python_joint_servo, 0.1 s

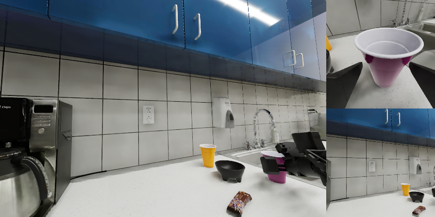R joints -32 97 36 42 -1 0, 382 -237 69, 80 -49 -33, -53 -85 -1, 86. Camera 51 407 286, 93 -35 8, -35 -94 -2
arm.servo_j([-0.560, 1.689, 0.623, 0.727, -0.009, 0.005])
arm.gripper.move(0.086)

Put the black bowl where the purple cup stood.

arm.servo_j([-0.534, 1.458, 0.519, 0.559, -0.001, 0.053])
